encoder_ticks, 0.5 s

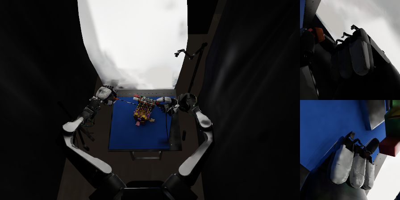R joints -24 -84 117 45 -57 17, 534 -86 79, 58 82 -1, 5 -2 100, 44, tips 46 109 68, 49 40 74, 27 75 4, 40 74 -11, 54 71 -26. L joints 46 -64 95 6 -51 23, 565 220 99, 2 -86 -51, 83 -27 49, 10, tips 31 -92 69, 27 -57 71, 13 -73 13, 26 -76 -3, 41 -77 -14. Camera -139 -24 1206, 53 0 -85, 0 -100 0
1770,1092,3378,2563,1402,2244,44,46,109,68,49,40,74,27,75,4,40,74,-11,54,71,-26,2574,1319,3129,2113,1471,2308,10,31,-92,69,27,-57,71,13,-73,13,26,-76,-3,41,-77,-14

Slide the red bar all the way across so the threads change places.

1770,1091,3385,2567,1396,2241,0,47,99,66,49,48,71,27,75,4,40,74,-11,54,71,-26,2574,1319,3129,2114,1471,2308,0,31,-93,69,27,-57,71,13,-73,13,26,-76,-3,41,-77,-15
